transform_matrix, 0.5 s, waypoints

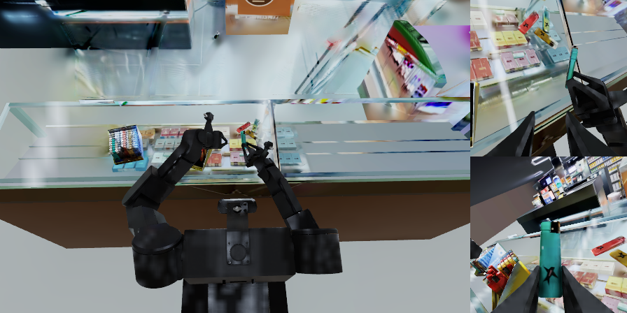R 513 -57 115, 82 57 2, 50 -72 -49, 22. L 493 43 176, 34 -58 -74, -28 -81 51, 33. Camera -146 20 1181, 49 -2 -87, -3 -100 1
right matrix: 0.265 0.500 0.824 0.513 -0.409 -0.715 0.566 -0.057 0.873 -0.488 0.015 0.115; gripper: 0.022
left matrix: 0.899 -0.281 0.335 0.493 -0.039 -0.814 -0.579 0.043 0.436 0.508 -0.743 0.176; gripper: 0.033

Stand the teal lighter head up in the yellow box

right matrix: 0.231 0.676 0.699 0.515 -0.363 -0.607 0.707 -0.034 0.903 -0.417 0.105 0.120; gripper: 0.012
left matrix: 0.905 -0.285 0.314 0.503 -0.048 -0.805 -0.592 0.025 0.422 0.521 -0.742 0.175; gripper: 0.034
